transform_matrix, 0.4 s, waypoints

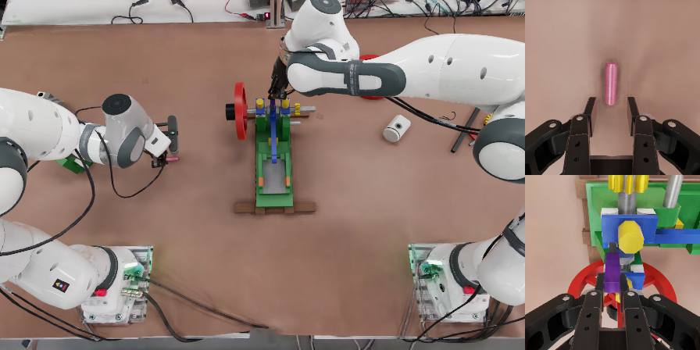R 510 18 203, 0 33 -94, -100 -1 0, 16. L 374 397 37, 0 0 -100, -99 -14 0, 34. Camera -47 30 1042, 33 2 -94, -1 -100 -3
right matrix: 0.010 -1.000 -0.002 0.510 -0.943 -0.010 0.332 0.018 -0.332 -0.001 -0.943 0.203; gripper: 0.016
left matrix: 0.139 -0.990 0.003 0.374 -0.990 -0.139 -0.001 0.397 0.001 -0.003 -1.000 0.037; gripper: 0.034

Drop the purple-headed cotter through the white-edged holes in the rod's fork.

right matrix: 0.011 -1.000 -0.005 0.507 -0.941 -0.012 0.337 0.018 -0.337 0.001 -0.941 0.197; gripper: 0.000
left matrix: 0.139 -0.990 0.004 0.374 -0.990 -0.139 -0.001 0.397 0.001 -0.004 -1.000 0.037
